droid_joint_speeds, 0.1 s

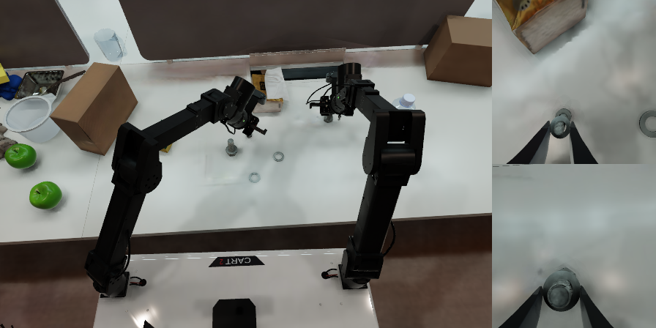R joints -3 116 88 -29 1 0, 508 -329 60, 50 -3 -87, -6 -100 0, 36. L joints -39 133 116 -40 -2 0, 453 -52 63, 39 -29 -87, -61 -79 0, 19. Camera -130 -44 832, 50 0 -87, -3 -100 -2

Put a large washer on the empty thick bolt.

[0.00, 0.04, -0.07, 0.10, 0.00, 0.00, 1.00, 0.00, 0.01, -0.09, 0.09, 0.00, 0.00, 1.00]
